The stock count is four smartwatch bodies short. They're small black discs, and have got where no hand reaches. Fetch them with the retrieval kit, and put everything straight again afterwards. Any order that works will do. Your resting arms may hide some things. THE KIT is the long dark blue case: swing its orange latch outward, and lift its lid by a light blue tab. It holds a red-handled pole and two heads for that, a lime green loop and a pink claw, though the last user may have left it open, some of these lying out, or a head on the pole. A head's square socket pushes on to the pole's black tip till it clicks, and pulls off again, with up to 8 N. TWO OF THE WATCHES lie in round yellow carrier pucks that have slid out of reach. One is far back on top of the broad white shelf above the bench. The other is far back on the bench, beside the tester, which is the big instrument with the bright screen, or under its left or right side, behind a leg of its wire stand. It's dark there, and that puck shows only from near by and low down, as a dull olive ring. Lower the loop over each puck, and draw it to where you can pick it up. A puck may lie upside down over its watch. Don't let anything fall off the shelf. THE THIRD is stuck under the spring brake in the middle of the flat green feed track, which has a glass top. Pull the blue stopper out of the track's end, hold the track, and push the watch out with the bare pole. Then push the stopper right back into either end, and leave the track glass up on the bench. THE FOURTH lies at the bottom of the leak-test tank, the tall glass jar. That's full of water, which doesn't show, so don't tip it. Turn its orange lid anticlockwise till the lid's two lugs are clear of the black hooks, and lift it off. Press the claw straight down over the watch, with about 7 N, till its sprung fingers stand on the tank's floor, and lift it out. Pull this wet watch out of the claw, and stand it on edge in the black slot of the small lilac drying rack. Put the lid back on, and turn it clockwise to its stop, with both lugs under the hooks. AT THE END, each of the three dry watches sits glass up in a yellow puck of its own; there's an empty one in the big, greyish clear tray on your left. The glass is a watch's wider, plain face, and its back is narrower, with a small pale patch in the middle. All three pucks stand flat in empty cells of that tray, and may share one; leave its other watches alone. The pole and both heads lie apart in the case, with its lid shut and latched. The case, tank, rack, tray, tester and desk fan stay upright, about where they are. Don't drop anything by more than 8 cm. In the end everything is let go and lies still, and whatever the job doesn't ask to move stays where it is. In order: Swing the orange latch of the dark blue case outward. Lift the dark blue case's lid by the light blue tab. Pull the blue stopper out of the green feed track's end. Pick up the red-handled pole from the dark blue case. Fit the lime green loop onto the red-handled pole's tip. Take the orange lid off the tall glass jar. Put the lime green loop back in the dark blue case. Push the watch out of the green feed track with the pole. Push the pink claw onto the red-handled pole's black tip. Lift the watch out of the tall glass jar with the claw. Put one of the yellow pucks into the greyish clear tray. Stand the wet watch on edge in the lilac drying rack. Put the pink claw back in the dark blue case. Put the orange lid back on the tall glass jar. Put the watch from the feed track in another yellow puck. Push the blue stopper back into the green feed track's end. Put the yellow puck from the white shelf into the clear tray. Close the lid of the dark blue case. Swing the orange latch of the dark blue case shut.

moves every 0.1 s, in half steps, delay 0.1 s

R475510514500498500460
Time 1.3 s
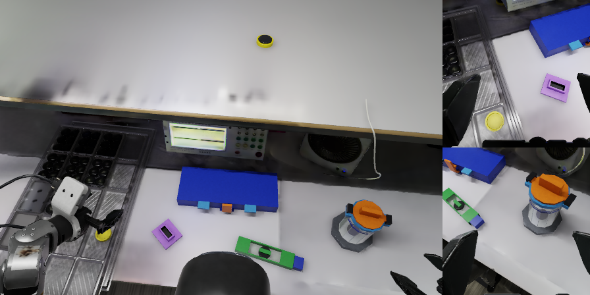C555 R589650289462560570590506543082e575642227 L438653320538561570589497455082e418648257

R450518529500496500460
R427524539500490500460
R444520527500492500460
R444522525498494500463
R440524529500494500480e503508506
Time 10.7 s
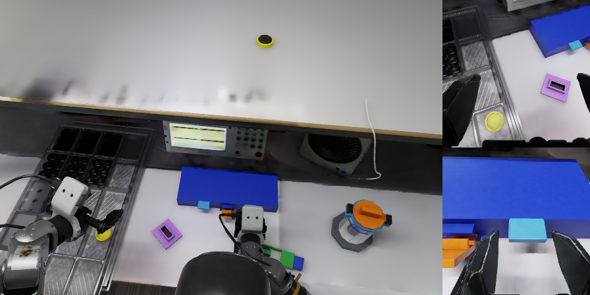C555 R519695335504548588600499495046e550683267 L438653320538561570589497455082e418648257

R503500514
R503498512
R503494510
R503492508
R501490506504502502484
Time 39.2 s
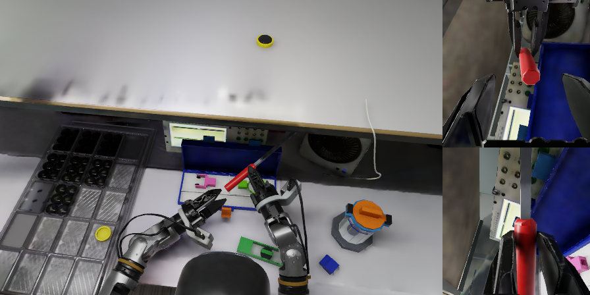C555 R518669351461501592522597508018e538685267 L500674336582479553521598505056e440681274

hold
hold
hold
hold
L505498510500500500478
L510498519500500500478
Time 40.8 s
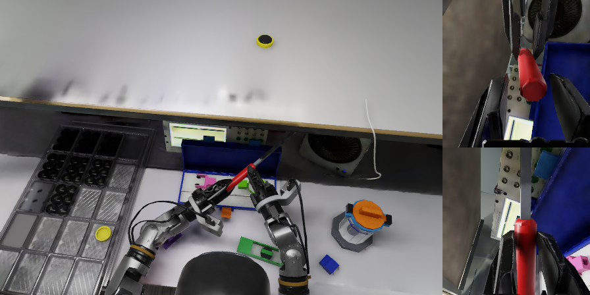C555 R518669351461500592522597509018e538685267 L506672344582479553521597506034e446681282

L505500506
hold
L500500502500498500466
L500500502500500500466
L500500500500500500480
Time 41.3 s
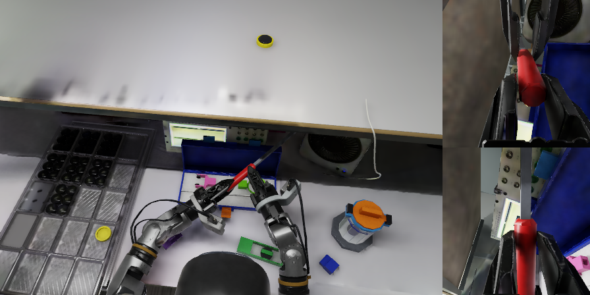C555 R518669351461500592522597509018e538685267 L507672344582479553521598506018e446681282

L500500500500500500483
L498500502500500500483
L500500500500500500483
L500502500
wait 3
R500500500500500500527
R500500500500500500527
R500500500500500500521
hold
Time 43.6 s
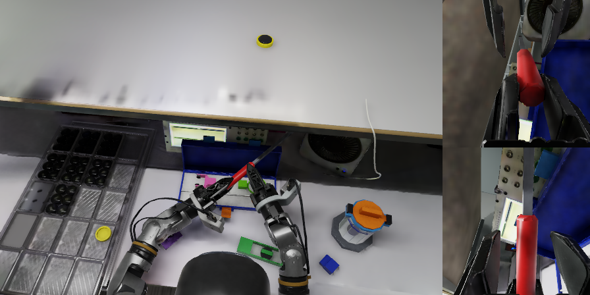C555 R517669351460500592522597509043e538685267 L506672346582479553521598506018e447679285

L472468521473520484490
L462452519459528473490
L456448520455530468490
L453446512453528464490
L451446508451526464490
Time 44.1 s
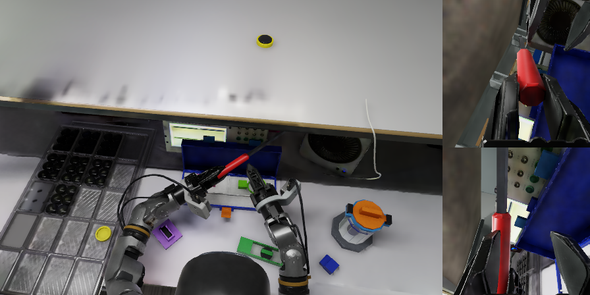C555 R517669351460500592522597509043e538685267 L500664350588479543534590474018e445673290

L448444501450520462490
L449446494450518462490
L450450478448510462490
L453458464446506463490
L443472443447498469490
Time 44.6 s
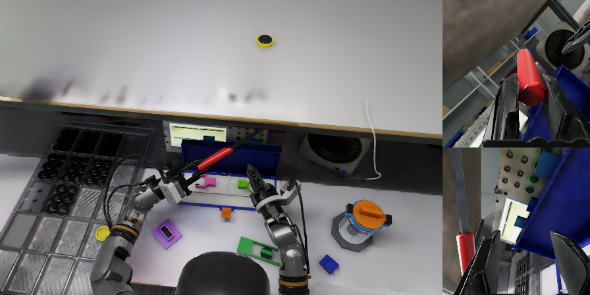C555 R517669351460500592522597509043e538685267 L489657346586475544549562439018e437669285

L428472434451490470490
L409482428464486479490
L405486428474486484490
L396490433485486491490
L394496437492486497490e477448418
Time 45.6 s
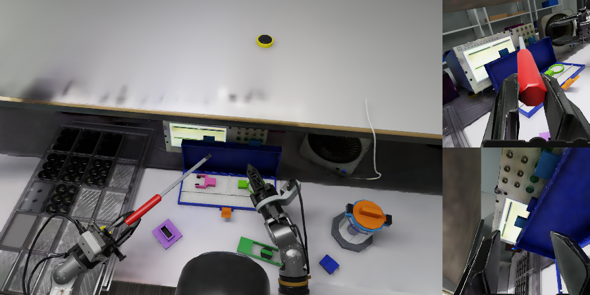C555 R517669351460500592522597509043e538685267 L448667314571492570570521431018e420651247

L501500442466480477490
L523494466478490482490
L513490489493496493490
L502496498
L498502496
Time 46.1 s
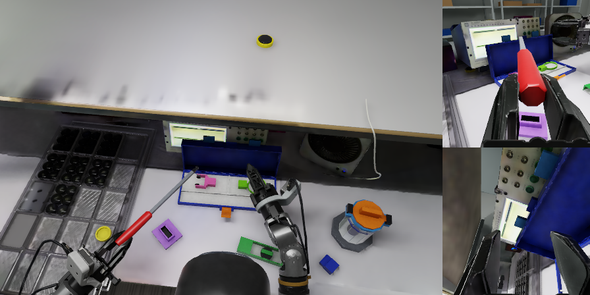C555 R517669351460500592522597509043e538685267 L449666307563494577577503437018e421643239

L498504496
L496506496
L496506496
L496504498
hold
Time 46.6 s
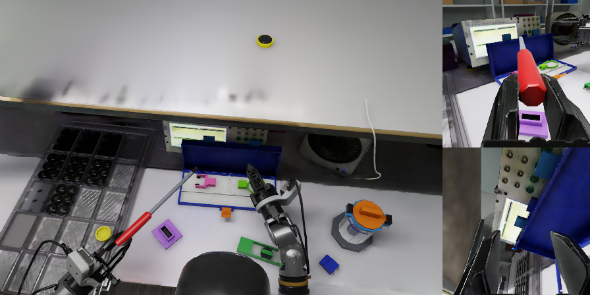C555 R517669351460500592522597509043e539685266 L448666307563496577577503437018e421643239

hold
R510500475
R520500450
R522494432
R522488432504496498500
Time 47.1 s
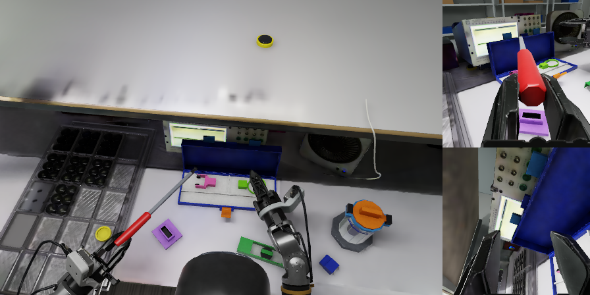C555 R520670344461502592522597507043e541686262 L448666307563496577578503437018e421643239

R509494463508484481507
R497504492511472463507
R487516513510464453500
R490526519506464449500
R492530521505466447500
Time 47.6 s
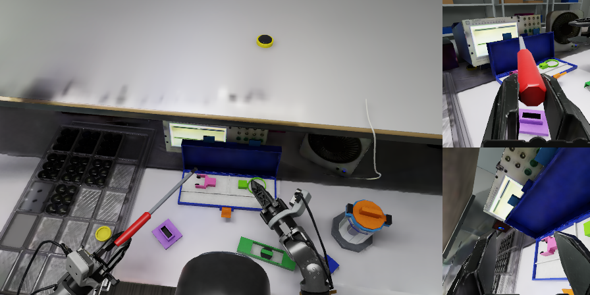C555 R520671342445508583544587521049e551683262 L448666307563496577578503437018e421643239

R492534521505466445500
R494536521507466445500
R496534522507466445500
R496536522505466445500
R498534524505466445500
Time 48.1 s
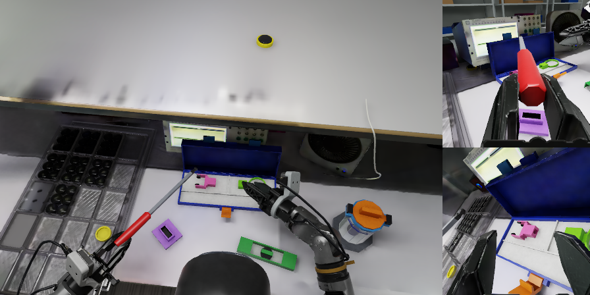C555 R517676347431529566567561543049e560673275 L448666307563496577578503437018e421643239

R500534526507466445500
R502534526507468443500
R504530526509468445500
R506532526507468443500
R509532529509470443500
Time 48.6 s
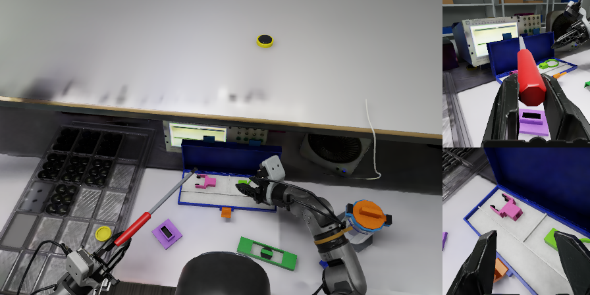C555 R514682351432555548569528567049e560661287 L448666307563496577578503437018e421643239

R507526532511470445500
R505522534511468447500
R505524532511468445500
R507518536513470445500
R509520533513470445500
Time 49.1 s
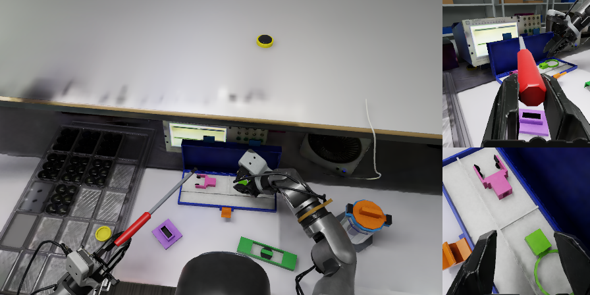C555 R512688356448577536552496585049e553651296 L448666307563496577578503437018e421643239

R508506527511482465500
R518498520507496483500
R513488515
R505482514
R503480514
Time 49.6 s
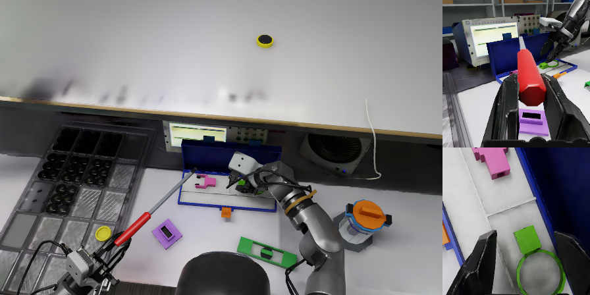C555 R512691357458584532542487590049e547648298 L448666307563496577578503437018e421643239

R501480514
R501484512
R501488508
R500494504
hold
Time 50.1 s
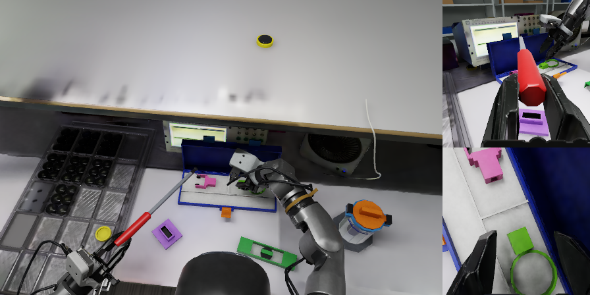C555 R513689359457583535544486589049e547648299 L448666307563496577578503437018e421643239

hold
hold
R498518502500500500491
R496536504500498500491
R496534502500498498494
R506538501
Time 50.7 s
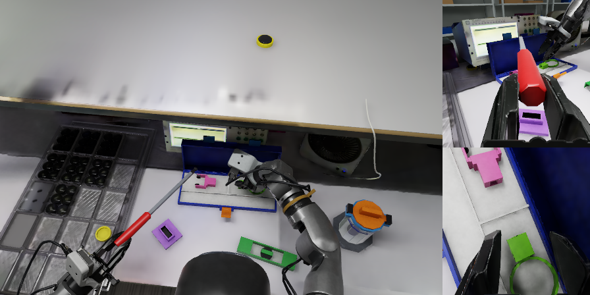C555 R511692360456583535543485589041e545649299 L448666307563496577578503437018e421643239

R506538499
R502538498
R506530501498502498490
R506528501498500498489
R506526499498500498494
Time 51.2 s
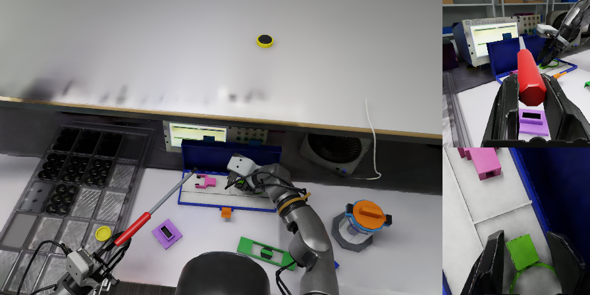C555 R511697361457583535544485589032e542651299 L448666307563496577578503437018e421643239

R506522499
R508516503
R508514503
R511508507
R511504507
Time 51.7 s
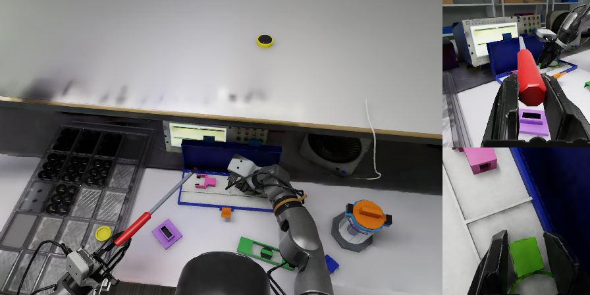C555 R512699362457583536544485589031e537651299 L448666307563496577578503437018e421643239

R508506503
R512506501
R506506499498500498469
R504506498498500498469
R502506498498498498478
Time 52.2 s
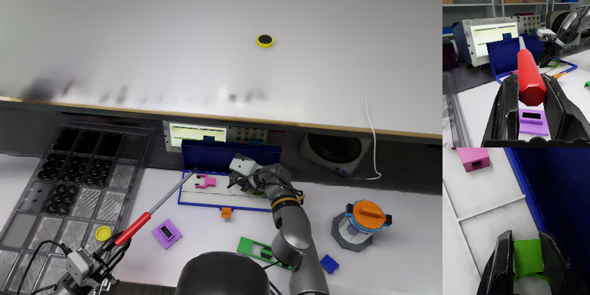C555 R513699363457583536544485588023e534651300 L448666307563496577578503437018e421643239

R502506498498498498478
R502504498498500498478
R502504500
R502504500
R502504500
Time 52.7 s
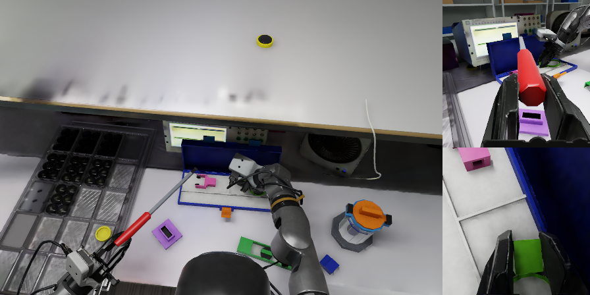C555 R513700363457583536543484589023e535650299 L448666307563496577578503437018e421643239

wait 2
R500484498496498500490
R499482494500500500490
R499464492
R497446492508502499490e590494494
R489432485506498501490
R488430479515508513490
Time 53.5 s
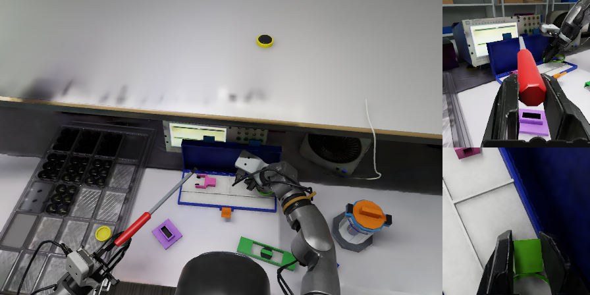C555 R515694360460585534544485589023e547650297 L448666307563496577578503437018e421643239

R535424487530526519490
R561412483542536522490 L524500498509514507490
R556404479546536524490 L548502496517528515490
R558388475552534525490 L572506494526542522490
R570384472554534523490 L581512491526546524490
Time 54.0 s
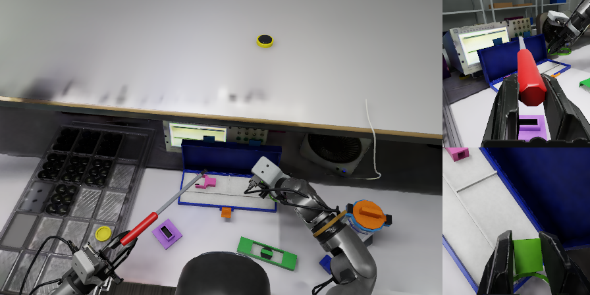C555 R530684353465571562567473569023e565653285 L455666307573493568568515428018e420646242

R579378463554530517490 L585514490526550526490
R579368461553526513490 L585518488525550528490
R578368451549518506490e544492406 L583518489525548528490
R571368445546512502490e536484404 L583520487525548528490
R572378433539502492490 L583518489525548528490
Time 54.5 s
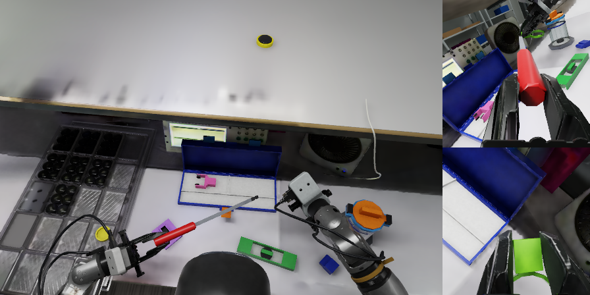C555 R549667341476549583581462546023e577655263 L473667305594498534531545416018e420654253

R570382426537496487490 L583518489525550528490
R559392418536480481490 L583520489523550528490e518546565
R550412413532470475490 L583518489522548526490e525548572
R537444418531456469490 L553516489512530519490
R523484422525446466490 L523512492503514512490
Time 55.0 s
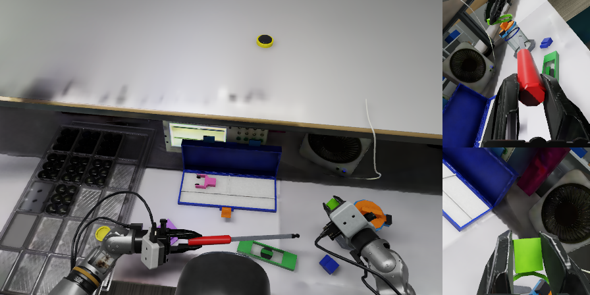C555 R561655322466539586570450550023e578654241 L490670304599513500492564423018e422662265

R508538431513440465490 L506506495
R494566438505438465490 L504496500
R481594447497438470490 L502494502
R476608452496438474490 L502494502
R470602458494444476490 L502494502
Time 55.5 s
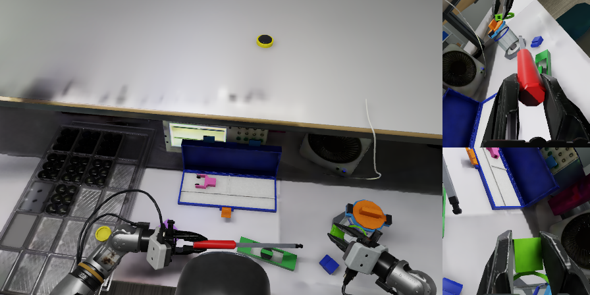C555 R560670310439545566532438572023e574661236 L491671303599515498489563423018e423663267

R466590461494452480490 L502496502
R459550472497470486490 L500496502
R454514484499486492490
R469494491502496496490
R486492495
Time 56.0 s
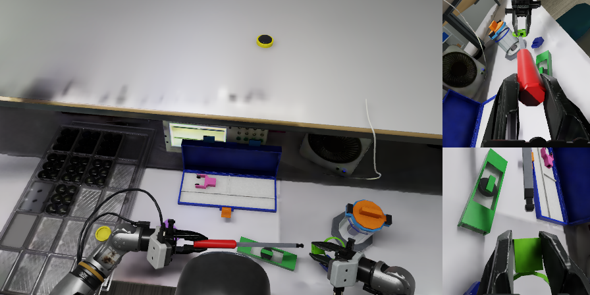C555 R551681306431552550510439579023e573665240 L491670304599515498490563423018e423663268

R500494498
R502494498
R502492498
R504492498
R504492498
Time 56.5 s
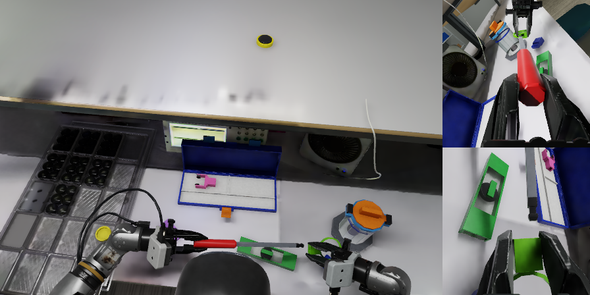C555 R551681306431552550510439578023e573665239 L491670304599514498490563423018e423663268

R502494500
R500494500
hold
hold
hold
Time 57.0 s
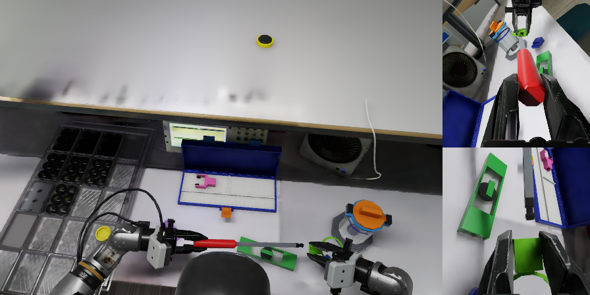C555 R551680306431552551510438578023e573665239 L491670304599514498490563423018e423663268

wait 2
R494500501506502501490
R490500503510504501490
R486500505514504501490
R488500505512504501490
R488500505512504501490
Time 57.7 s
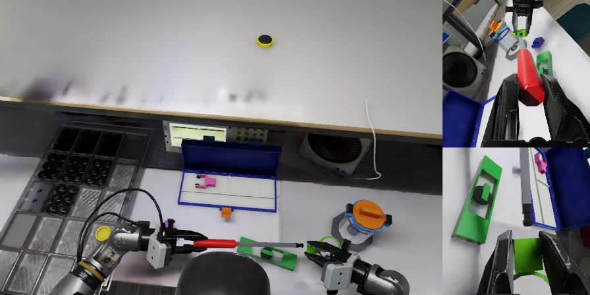C555 R549680306432547556513433573023e572666237 L491670304599515498490563423018e423663268

R488500505512506501490
R490502503510504499490
R494502501
hold
hold
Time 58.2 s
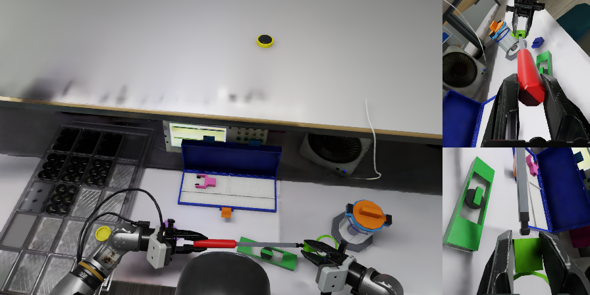C555 R548679307433544560515429568023e570668236 L491670304599515498490563423018e423663268

hold
hold
hold
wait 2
R494500501
R490498499
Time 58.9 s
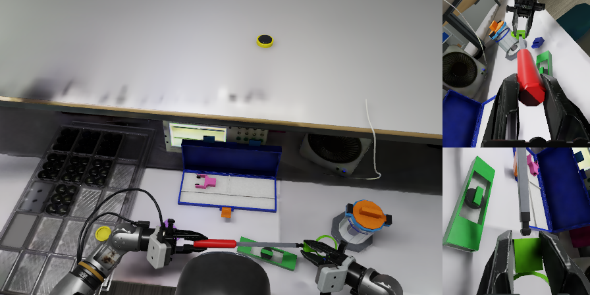C555 R547679307433544560514428568023e569668236 L491670304599515498490563423018e423663268

R490498499
R490498499
R488498501
R488498499
R486498499
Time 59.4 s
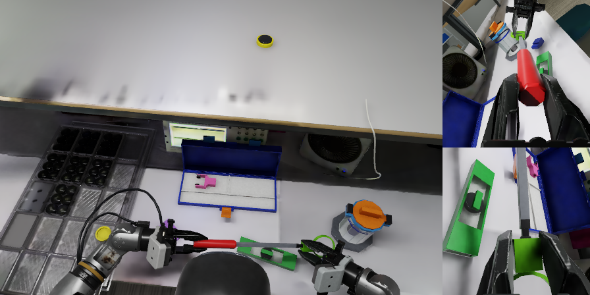C555 R545679307433544560515428568023e569668235 L491670304599514498489563423018e423663268

R486498499
R488498499
R492498499
R496500498
R496500498
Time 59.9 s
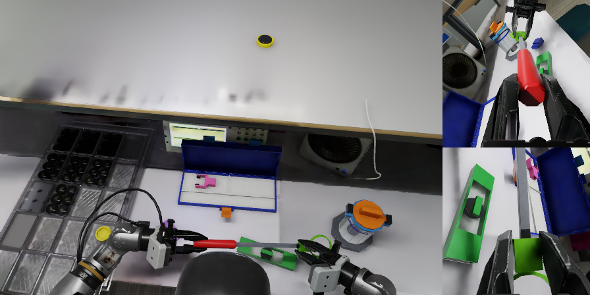C555 R544679307434544561515428568023e569669235 L491670304599514498489563423018e423663268

R496500498
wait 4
R486494497502492502490 L502502498
R473488494506486503490 L502502496
R463482493508480503490 L504502496500502500490
R465482493510480503490 L503502494
R465482493510480503490 L503504494
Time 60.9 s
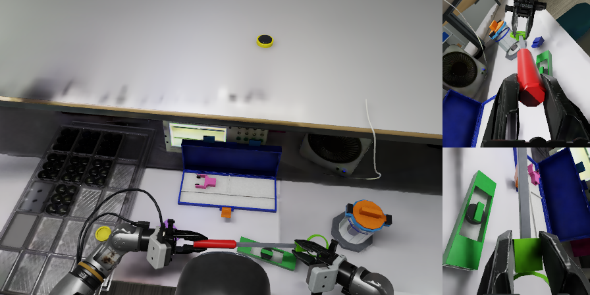C555 R542678307431544558513428569023e569669235 L491670304599515499490563423018e423662268

R469482491510490497490 L503504492
R471480491509498491490 L505502491
R473478492506504497490 L505500491
R473478494505506510490 L505500493
R471478495510494519490 L505500493
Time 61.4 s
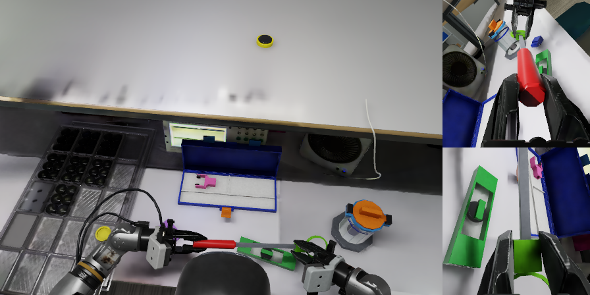C555 R542679306437547562516430570022e569668234 L490671304599515498489563423018e423662268

R471478495514480523490 L505500493
R471476495515476513490 L505500493
R473478492512480501490 L505500493
R479482494510488495490 L505500493
R486486495508492497490 L504498496
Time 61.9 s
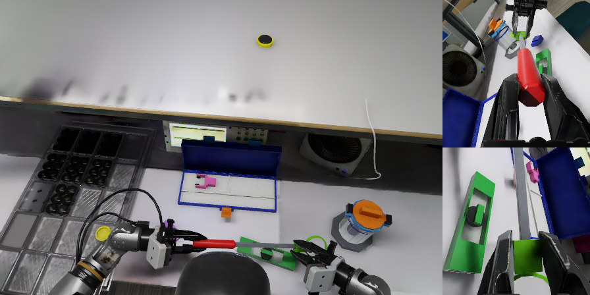C555 R541679307433544560517430569022e568669234 L490671304599516499489563423018e423662268

R490488497506494499490 L504498496
R492490499506496499490 L504498496
R494494499504496500490 L502498498
R498496500502498498490
R502498500
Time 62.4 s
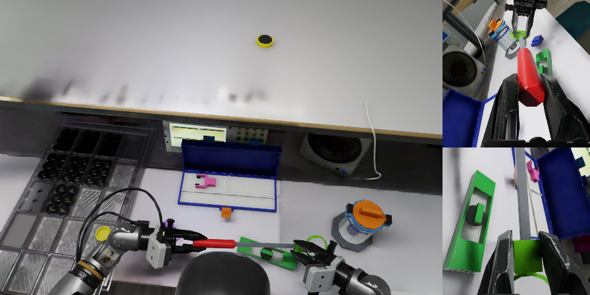C555 R541679307434544561516429569022e568669234 L490671304599516498488563424018e423662268

L502498498498500496490
hold
hold
hold
hold
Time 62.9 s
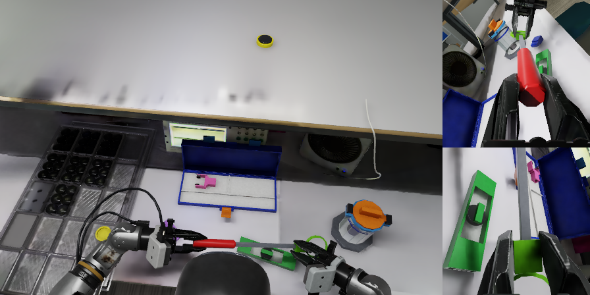C555 R542679306433544560515429569022e569668234 L490671304599515498489563423018e423662268

hold
hold
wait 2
R500500500500502500524
R500500500500502500524
R502502502500502500519
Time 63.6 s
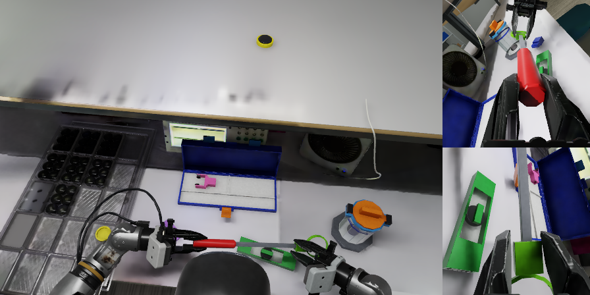C555 R541678306432543560514428568042e569668234 L491670304599513499491563423018e423663268

R506504503
R506504503
R504504502
R504504502
R502504500
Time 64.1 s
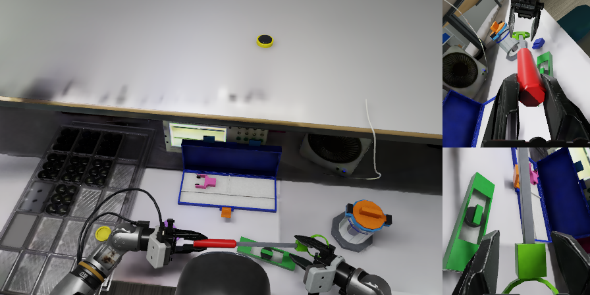C555 R541678307433543560515428568044e569668234 L491670304599514498490563423018e423663268

hold
hold
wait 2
R515490487 L496504502
R530482473 L493506507
R539470464 L489506511
